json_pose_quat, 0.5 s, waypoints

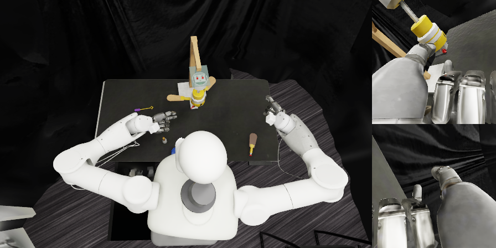R 565 -370 272, 78 62 -9, -17 34 93, 34, tips -43 -79 201, -39 -120 200, -17 -80 100, 3 -81 93, 21 -87 83. L 414 130 275, 40 -91 5, -5 -8 -100, 30, tips -35 83 198, -34 122 198, -13 80 100, 8 81 93, 26 87 83. Camera 1 43 1275, 35 2 -94, 9 -100 1
{"right": {"position": [0.565, -0.370, 0.272], "rotation": [0.404, 0.190, 0.712, 0.542], "gripper": 0.034, "thumb": [-0.043, -0.079, 0.201], "index": [-0.039, -0.120, 0.200], "middle": [-0.017, -0.080, 0.100], "ring": [0.003, -0.081, 0.093], "little": [0.021, -0.087, 0.083]}, "left": {"position": [0.414, 0.130, 0.275], "rotation": [0.123, -0.169, 0.667, -0.715], "gripper": 0.030, "thumb": [-0.035, 0.083, 0.198], "index": [-0.034, 0.122, 0.198], "middle": [-0.013, 0.080, 0.100], "ring": [0.008, 0.081, 0.093], "little": [0.026, 0.087, 0.083]}}

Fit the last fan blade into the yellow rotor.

{"right": {"position": [0.515, -0.403, 0.205], "rotation": [0.340, 0.443, 0.608, 0.565], "gripper": 0.037}, "left": {"gripper": 0.032, "index": [-0.034, 0.121, 0.198]}}
